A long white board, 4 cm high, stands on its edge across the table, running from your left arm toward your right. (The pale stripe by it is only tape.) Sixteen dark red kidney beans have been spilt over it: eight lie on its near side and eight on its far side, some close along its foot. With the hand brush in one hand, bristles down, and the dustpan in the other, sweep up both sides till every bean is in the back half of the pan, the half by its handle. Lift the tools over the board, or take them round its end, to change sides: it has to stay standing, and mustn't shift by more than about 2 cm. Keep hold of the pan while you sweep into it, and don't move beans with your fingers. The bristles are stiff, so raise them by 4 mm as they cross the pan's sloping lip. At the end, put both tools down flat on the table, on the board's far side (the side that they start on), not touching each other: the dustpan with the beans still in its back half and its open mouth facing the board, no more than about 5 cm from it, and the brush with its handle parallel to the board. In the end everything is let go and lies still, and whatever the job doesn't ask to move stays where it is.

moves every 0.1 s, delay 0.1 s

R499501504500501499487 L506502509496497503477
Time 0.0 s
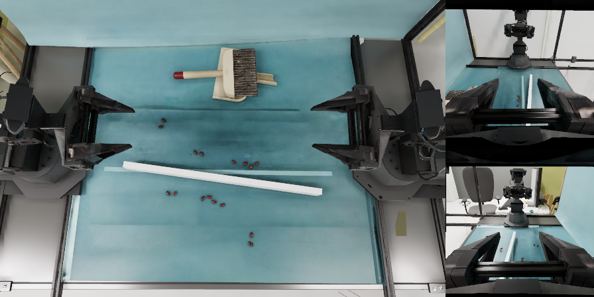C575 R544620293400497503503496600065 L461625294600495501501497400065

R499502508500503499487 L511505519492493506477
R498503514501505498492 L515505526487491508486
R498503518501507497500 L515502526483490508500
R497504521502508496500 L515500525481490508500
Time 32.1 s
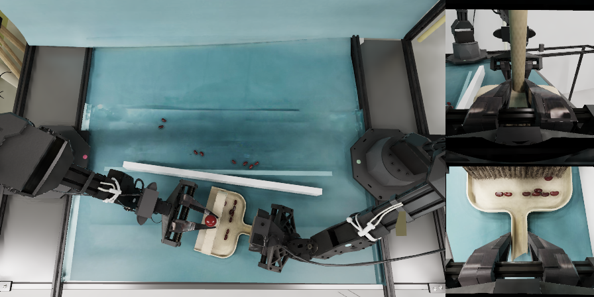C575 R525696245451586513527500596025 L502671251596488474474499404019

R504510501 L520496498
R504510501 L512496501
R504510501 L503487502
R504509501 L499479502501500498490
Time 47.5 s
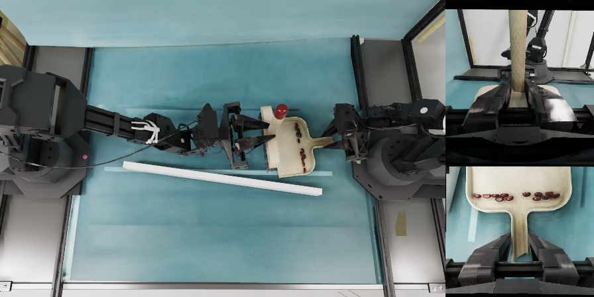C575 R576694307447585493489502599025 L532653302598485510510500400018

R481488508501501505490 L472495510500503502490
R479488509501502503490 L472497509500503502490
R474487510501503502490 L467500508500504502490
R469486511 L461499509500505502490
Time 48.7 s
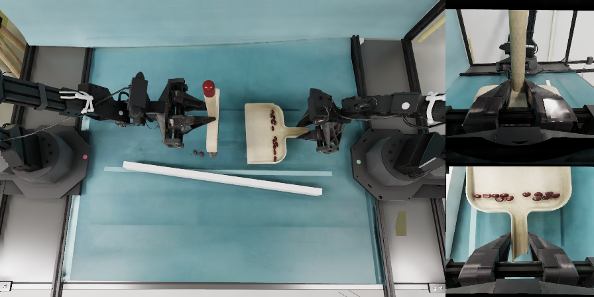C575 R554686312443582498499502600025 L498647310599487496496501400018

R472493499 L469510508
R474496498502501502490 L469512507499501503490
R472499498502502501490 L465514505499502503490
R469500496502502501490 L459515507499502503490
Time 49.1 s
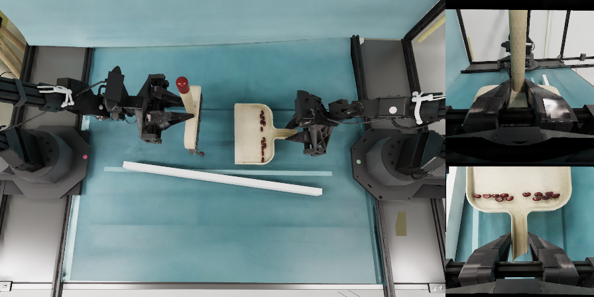C575 R547686310443582500502501600025 L486647311599487492492501400018

R475499496 L470514507498501503490
R478501498502501501490 L470516505498501503490
R479504499501502500490 L466519503498503503490
R477505498501502499490 L460520505498503503490
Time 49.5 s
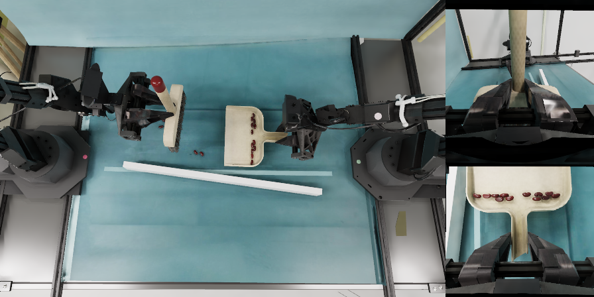C575 R541688308444583502505501600025 L474649313599488489489502401018

R481502498 L470517505497501503490
R483504500502499499490 L471521503497502503490
R484507501502499498490 L469525501497503504490
R485506500 L469526504496502504490
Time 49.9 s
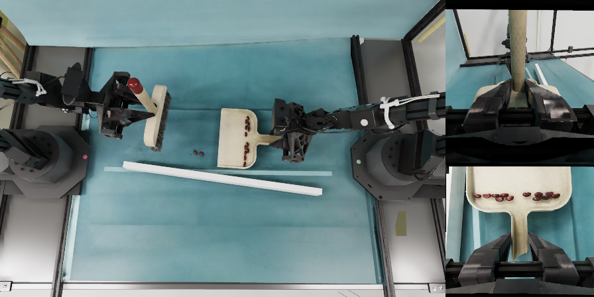C575 R537691307447585503507501600025 L463653314598488485485503401018

R488506500502499499490 L473528503496502503490
R490506501 L478529500496503503490
R491504501 L483525499495502503490
R492503501 L489523499495501502490
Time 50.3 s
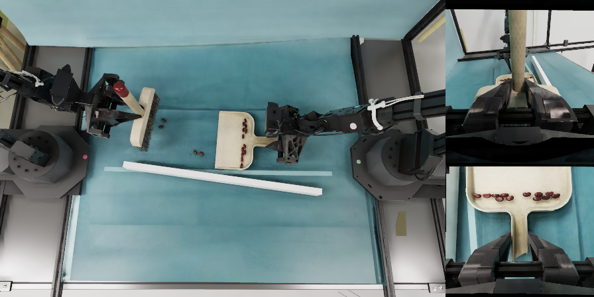C575 R535695307450587503507500600025 L455660315598490481482504402018

R493502500 L493522498495501502490
R495502500 L495520498495500502490
R497503499500500500490 L497517499496499502490
R500505498 L498516500496499502490
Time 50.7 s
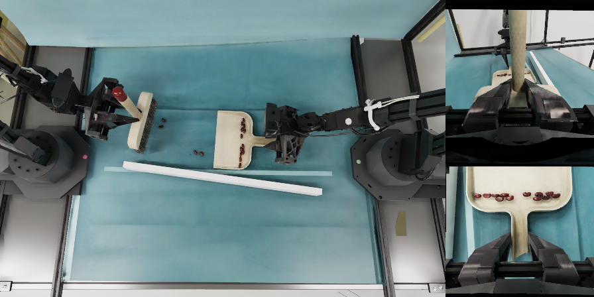C575 R534696308449586504507499600025 L452665315598491480480502402018

R501506498 L499515500496499501490
R502506498500499498490 L499514500496499501490
R504508497 L499514501497499501490
R504508497500499497490 L499513500497499501490
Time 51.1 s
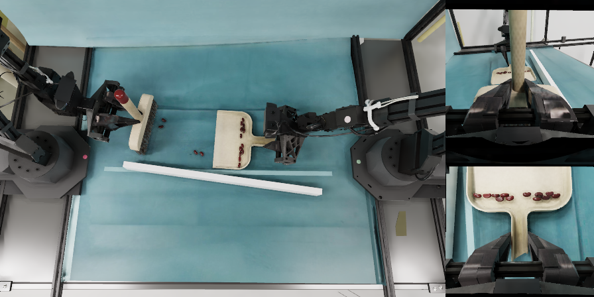C575 R534696308448585504507499600025 L452668315598491480480502402018

R504508497500499497490 L499510500497499501490
R504508497500499497490 L499508499496499502490
R504508498499499497490 L499507500497499502490
R504508497500499497490 L499506499497500502490
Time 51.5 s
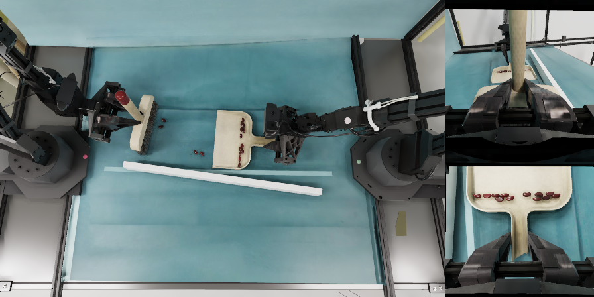C575 R534696308448586505508499600025 L452669315598490480480502402018

R504508497499498497490 L499506499497500501490
R504508497499498497490 L499506500497499502490
R504507497 L499505500497499501490
R504508497 L499503500
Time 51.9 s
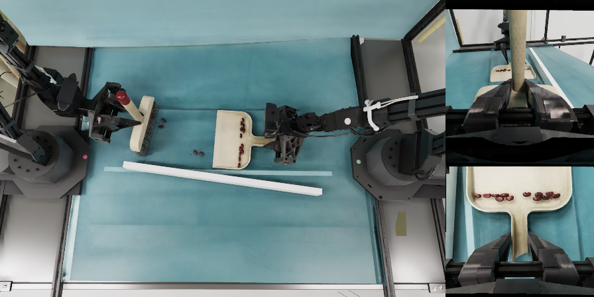C575 R534696308449586505508499600025 L452670315598491480480500402018

R504508498
R504508498
R504508497
R504508497
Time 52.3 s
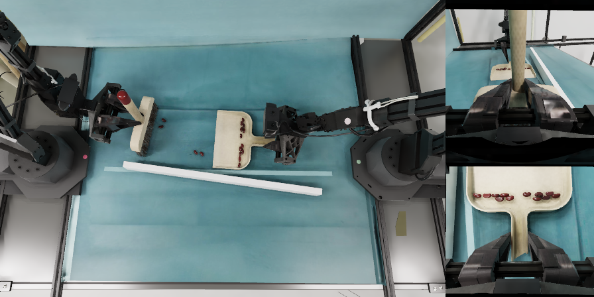C575 R534696308449586504507499600025 L452671315598491481481499402018

R504508497 L505502498
R504508497 L510504497
R504508497 L517504496
R504508497 L522504496500500500490
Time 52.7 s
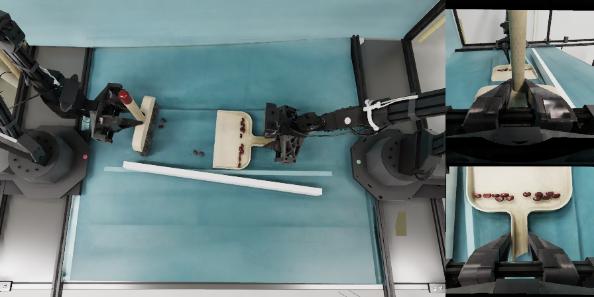C575 R534696308449586504507499600025 L454671315598490483482499402018

R504508497 L530503496500498500490
R504508497 L536503496500497500490
R504508497 L540503494500497499490
R504508497 L541503495500497498490
